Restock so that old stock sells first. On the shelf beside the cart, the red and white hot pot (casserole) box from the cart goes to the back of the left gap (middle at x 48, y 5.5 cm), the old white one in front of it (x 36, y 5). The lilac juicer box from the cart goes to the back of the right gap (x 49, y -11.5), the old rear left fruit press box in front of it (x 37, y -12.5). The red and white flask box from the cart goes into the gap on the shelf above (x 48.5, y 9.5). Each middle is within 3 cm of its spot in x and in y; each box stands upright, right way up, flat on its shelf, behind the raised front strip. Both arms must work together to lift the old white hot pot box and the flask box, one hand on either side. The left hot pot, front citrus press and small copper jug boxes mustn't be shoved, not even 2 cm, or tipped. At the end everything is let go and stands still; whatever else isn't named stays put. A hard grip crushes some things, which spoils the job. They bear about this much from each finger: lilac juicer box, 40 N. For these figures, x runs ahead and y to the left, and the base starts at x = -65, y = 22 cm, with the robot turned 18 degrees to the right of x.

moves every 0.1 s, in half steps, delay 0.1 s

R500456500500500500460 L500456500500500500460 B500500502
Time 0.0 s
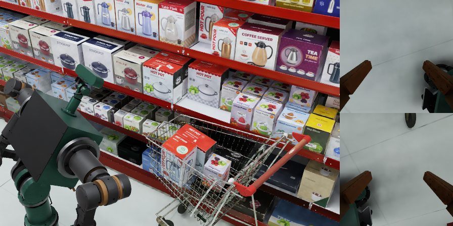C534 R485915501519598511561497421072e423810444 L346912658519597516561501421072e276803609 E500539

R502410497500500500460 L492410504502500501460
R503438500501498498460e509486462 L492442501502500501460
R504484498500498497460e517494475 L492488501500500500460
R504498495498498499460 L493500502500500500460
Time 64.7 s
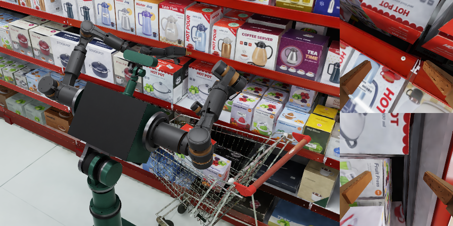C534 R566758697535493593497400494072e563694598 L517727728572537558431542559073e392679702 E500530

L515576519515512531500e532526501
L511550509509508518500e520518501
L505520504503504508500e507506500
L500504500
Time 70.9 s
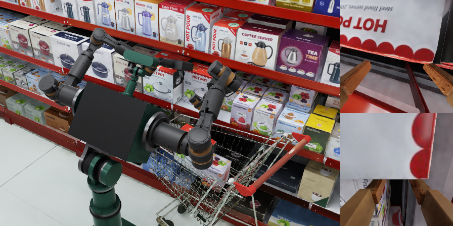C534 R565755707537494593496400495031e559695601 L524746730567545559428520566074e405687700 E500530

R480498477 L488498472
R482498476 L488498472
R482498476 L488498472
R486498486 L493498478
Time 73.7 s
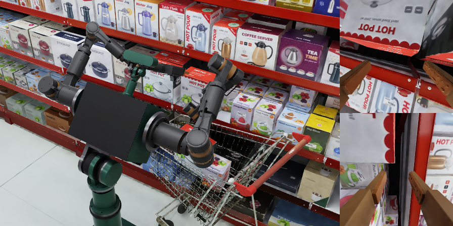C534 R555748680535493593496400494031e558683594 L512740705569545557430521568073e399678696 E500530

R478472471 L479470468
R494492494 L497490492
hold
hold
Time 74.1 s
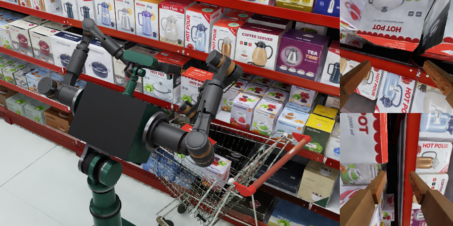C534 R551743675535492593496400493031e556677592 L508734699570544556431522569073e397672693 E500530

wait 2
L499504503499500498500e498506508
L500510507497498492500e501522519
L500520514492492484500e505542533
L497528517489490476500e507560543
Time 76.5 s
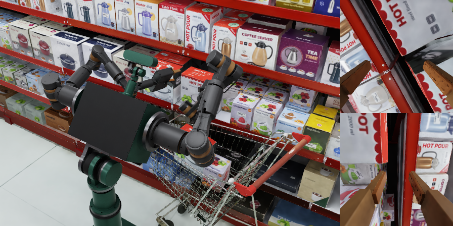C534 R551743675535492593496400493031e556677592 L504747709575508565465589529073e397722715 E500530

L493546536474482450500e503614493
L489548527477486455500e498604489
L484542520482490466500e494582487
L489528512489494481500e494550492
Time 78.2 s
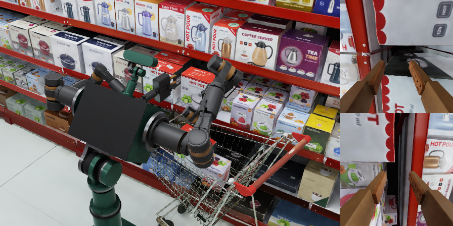C534 R555750679534489593494401490031e558685596 L502758718566492575504600508033e397748713 E500530

R509520511503500498500 L502500503
R511522512 L503500505
R512526511502498499500 L504500507
R512522511503498498500 L504500507
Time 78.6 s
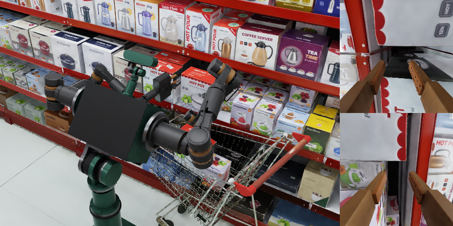C534 R557755681533486593492401488031e559691599 L503758719566492575504600508032e397748713 E500530

R507516507 L502500503
R508510512 L508500509
R512506518 L513498516
R509502511 L508498512
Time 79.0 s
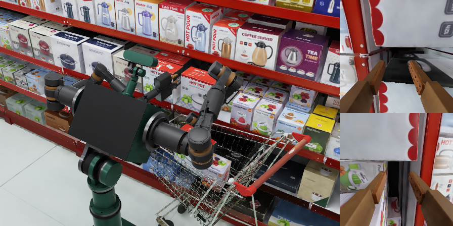C534 R559758684532485593491401487031e560695600 L505758721566492575504600508032e397747713 E500530

R507500510 L509498511
R508498516 L512498514
R511496517 L512498514
R510496515 L512498514
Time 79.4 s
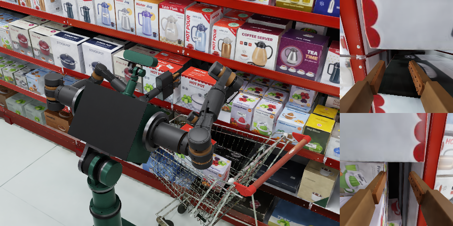C534 R560758687532485594491401487031e560695601 L506758723566492574504600508032e398746713 E500530

R509496513 L511498512
R508498512 L509498511
R507498510 L508500509
R507498510 L508498509
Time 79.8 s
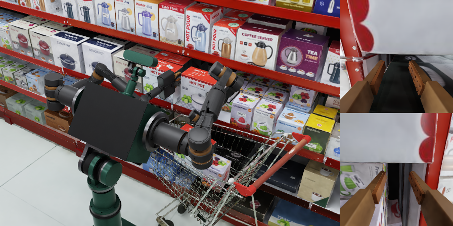C534 R562757690532485593491401487031e561695600 L509757726566492575504600508032e398746713 E500530

R504498507 L504498507
R499500506 L506500501
R494500506 L508500497
R493500504 L508500494
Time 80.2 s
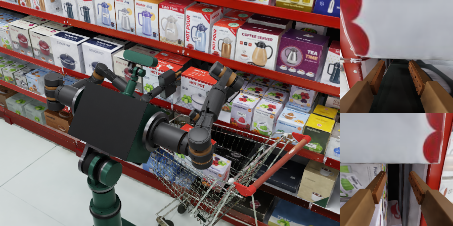C534 R563757691532485593491401487031e561695600 L510757727566492575504600508032e399745712 E500530

R493500504 L507500496
R496500505 L506500498
R496500505 L506500498
R495500503 L505500497
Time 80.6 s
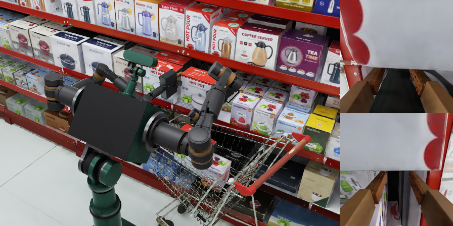C534 R562757692532485593491401487031e560696601 L511757726566492575504600508032e400745712 E500530

R497500502 L505500497
R497500502 L505500497
R497500502 L503500498
R495500503 L505500497
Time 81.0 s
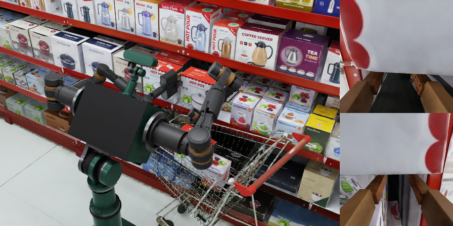C534 R562757692533485593491401487031e560696601 L512757726566492575504600508032e401745711 E500530

R495500503 L505500497
R495500503 L505500497
R495500503 L505500497
R495500503 L505500497
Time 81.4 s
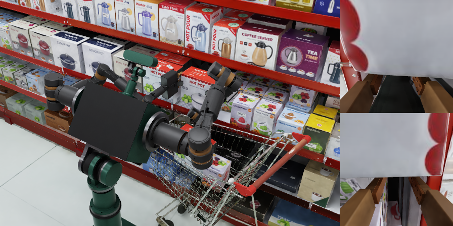C534 R562757693533485593491401487031e559696601 L513757727565492576503600508032e402745711 E500530

R495500503 L505500497
R495500503 L504500495
R496502501 L502500496
hold
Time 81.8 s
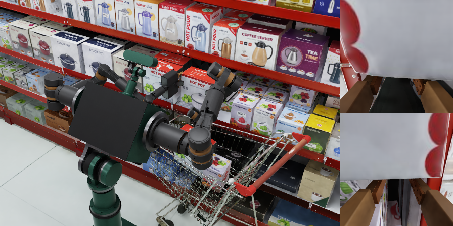C534 R562757693534485593491401487031e559696601 L513757727564492576503600508032e403745710 E500530

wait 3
R490500507 L512500492
R482498512 L519500485
R482462502503496498500 L508460480502498499500
R486422493505494497500 L496420476503498498500
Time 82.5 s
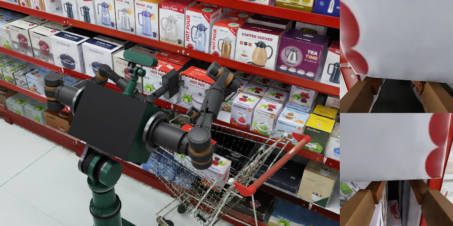C534 R562756694535485592491401487031e558695601 L513757727562492578503600508032e404745709 E500530

R485434488505496497500 L494432473
R482462488 L493462476503502498500
R479484483 L492482474
R477488479 L490490471
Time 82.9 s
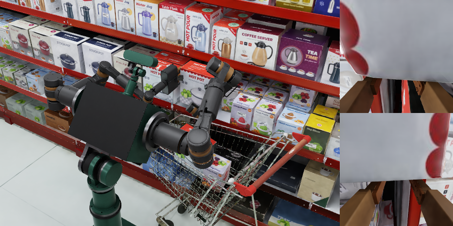C534 R560746691534482592489402485031e557688598 L511747723561490579504600509032e405741710 E500530

R475492481 L487490470
R475492481 L486490471
R475492481 L487490470
R479492483 L491490475
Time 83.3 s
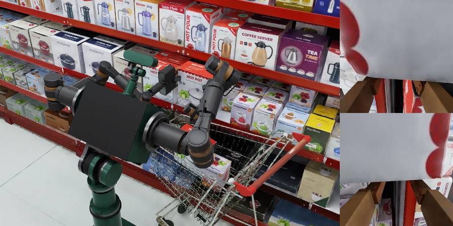C534 R557744686534482592489402484031e556685597 L508745718561490579504599509032e405740710 E500530

R479486487 L493486478
R481480489502496499500 L494480480502502499500
R482440495 L494440487
R484404501 L494404492
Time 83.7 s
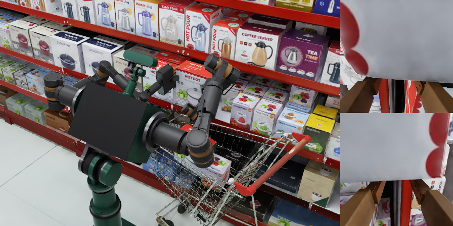C534 R554741683533482593489402484031e555681595 L505741716561490579504599509032e405739710 E500530

R486382504 L495382496
R486382504 L496382498
R486382504 L497380495
R485382503 L497382495
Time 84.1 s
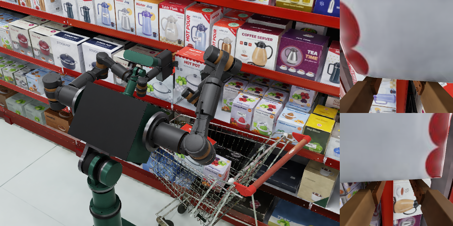C534 R553719684533482593490402484031e552665582 L504719716561490579504600509032e404726712 E500530

R485384503 L495386496
R486388504 L495390496
R489434502 L500434493
R490478499 L502476492
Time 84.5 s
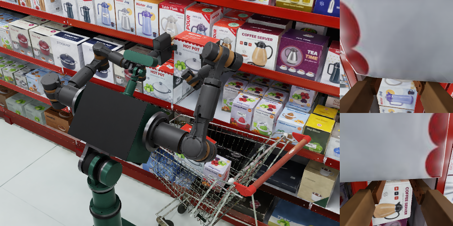C534 R551697685533481593490402484031e550654569 L502697717561490579504599510032e402715711 E500530

R491500501 L503498493
R492502503 L504500495
R491500501 L504500495
R491498501 L503500493
R492498503 L503498493
R492500503 L504498492
R491500501 L503500493
R491500501 L503498493
R481500508 L494498502
R472500516 L484500508
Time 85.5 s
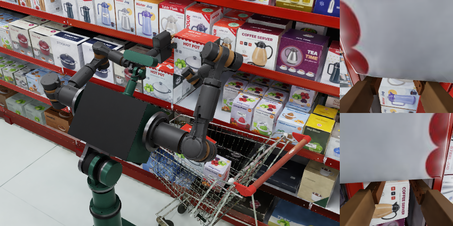C534 R551696685533481592490402483031e549654568 L502696717561490578504599510032e402713712 E500530

R467500519 L481500511
R467500519 L481500511
R467500519 L479498512
R466500518 L479498512
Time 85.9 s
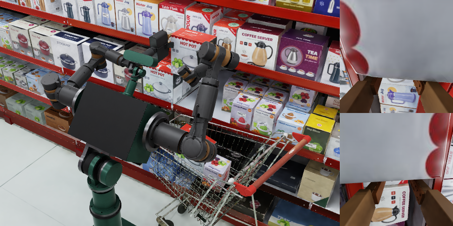C534 R548696687533481592489402484031e547654570 L498697720561490579504599509032e398714714 E500530

R466502518 L480500513
R469502518 L482500512
R476500511 L491500504
R476500511 L489498502
